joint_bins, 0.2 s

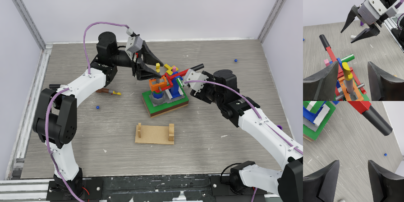R joints 21 66 45 -11 0 -47, 342 -199 181, 79 31 -53, 61 -50 62, 47. L joints -23 107 79 29 78 2, 355 -20 274, -18 -98 1, -98 18 -4, 47. Camera -182 16 959, 51 -1 -86, -3 -100 -1

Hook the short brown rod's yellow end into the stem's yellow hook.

118 133 132 116 131 116 137 128 129 127 132 128 127 133
